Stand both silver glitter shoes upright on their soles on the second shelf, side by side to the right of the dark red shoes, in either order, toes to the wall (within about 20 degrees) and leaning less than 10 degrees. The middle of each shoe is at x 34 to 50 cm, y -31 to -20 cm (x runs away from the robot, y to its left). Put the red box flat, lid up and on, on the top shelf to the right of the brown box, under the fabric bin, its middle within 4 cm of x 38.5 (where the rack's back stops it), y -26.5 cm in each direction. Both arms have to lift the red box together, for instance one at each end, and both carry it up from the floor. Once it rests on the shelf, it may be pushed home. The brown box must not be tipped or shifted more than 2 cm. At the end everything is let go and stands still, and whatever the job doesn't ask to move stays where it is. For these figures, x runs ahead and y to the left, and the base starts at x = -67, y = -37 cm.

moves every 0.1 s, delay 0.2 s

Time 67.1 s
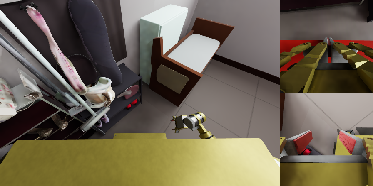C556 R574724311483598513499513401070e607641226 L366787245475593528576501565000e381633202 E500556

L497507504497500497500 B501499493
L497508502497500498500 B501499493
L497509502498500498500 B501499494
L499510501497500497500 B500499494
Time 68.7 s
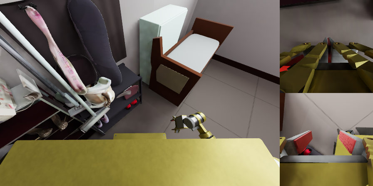C556 R574724311483598513499513401070e607641226 L363789245478595521576503565000e372632207 E500556

hold
L501494499501500500500
L502488497
L502487495501500501500
L502487496502500501500
L503487496
L502491496501500501500
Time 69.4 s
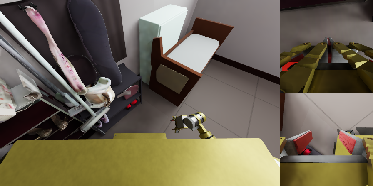C556 R574724311483598513499513401070e607641226 L364784243477595523575502566000e371630202 E500556

L503492495
L507491492501500501500
L507491492502501501500
L508491491
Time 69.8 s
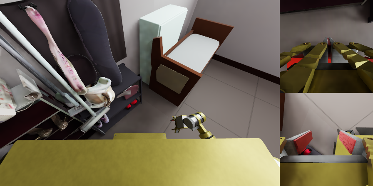C556 R574724311483598513499513401070e607641226 L365781242476594525576503565000e371627197 E500556

L507491490501500501500
L505495494
L506498493
L508498491501500500500
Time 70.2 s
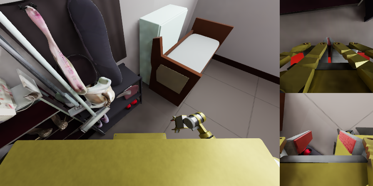C556 R574724311483598513499513401070e607641226 L368778238475593526577502564000e374625192 E500556

L509497491502500501500
L508498491
L508499492
L507498493501500500500
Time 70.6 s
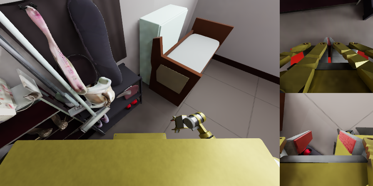C556 R574724311483598513499513401070e607641226 L372777235474592528577502564000e378624188 E500556

L505498494
L504499494
L505499495
L505499495501500501500
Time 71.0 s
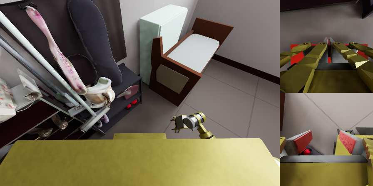C556 R574724311483598513499513401070e607641226 L373776233474592529577501564000e381624186 E500556

L504499496
L504499495
L503499496
L503499497
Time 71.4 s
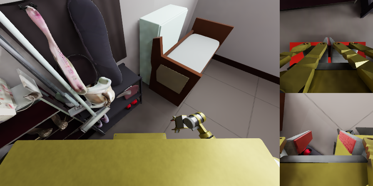C556 R574724311483598513499513401070e607641226 L375775231473591530577501564000e383624185 E500556

L503499498
L503499497
L502500497501500500500
L502500498
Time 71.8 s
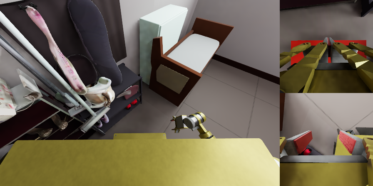C556 R574724311483598513499513401070e607641226 L376775229473591530577501564000e384623184 E500556

L502499498
L502499499
L501500498
L501500498
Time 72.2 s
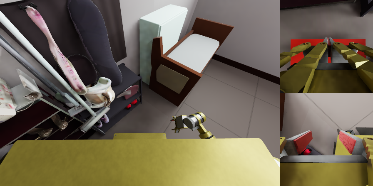C556 R574724311483598513499513401070e607641226 L377775229473591531577501564000e385623183 E500556

L502499498
L502499498501500501500
L502500498
L502500498
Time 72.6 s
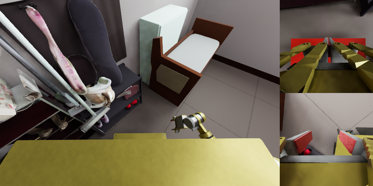C556 R574724311483598513499513401070e607641226 L378775228472591532577501564000e386623183 E500556

L502499499
L502499499
hold
hold
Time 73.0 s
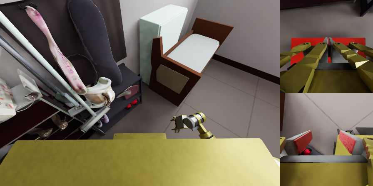C556 R574724311483598513499513401070e607641226 L378775227472591532577501564000e387623183 E500556

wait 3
L499504502
L499507504
L499506505
L499506506
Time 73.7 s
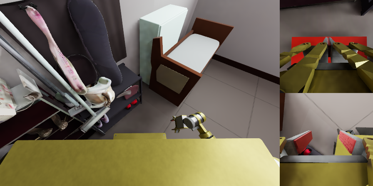C556 R574724311483598513499513401070e607641226 L378776227472591531577501564000e387624184 E500556

L499506505
L499505504
L500503503
L500503503
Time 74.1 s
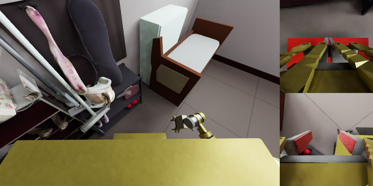C556 R574724311483598513499513401070e607641226 L378779229472591531577501564000e388626186 E500556

L500504502
L499504502
L500504502
L500503502
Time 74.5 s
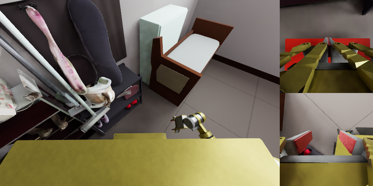C556 R574724311483598513499513401070e607641226 L377780230472591531577501564000e388627188 E500556

L500503502
L500503501
L500502501
L500502501
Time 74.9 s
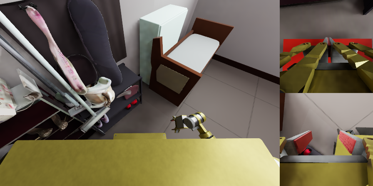C556 R574724311483598513499513401070e607641226 L377782230472591531576501564000e389628190 E500556

hold
L500501501
L499501500
L500502500
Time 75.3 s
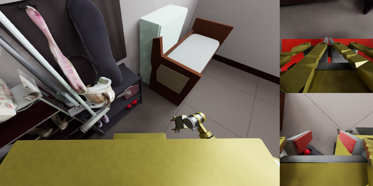C556 R574724311483598513499513401070e607641226 L377782231472591531576501564000e389629191 E500556

L500502501
L500502500
L500502500
L500502501
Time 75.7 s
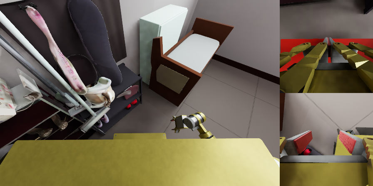C556 R574724311483598513499513401070e607641226 L377783231472591531576501564000e389630192 E500556

L500502501
L500502500
hold
hold
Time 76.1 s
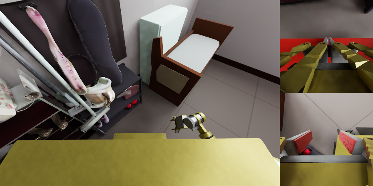C556 R574724311483598513499513401070e607641226 L377784231472591531576501564000e389630193 E500556

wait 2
L500501500
L500503501
L500502501
L500501501
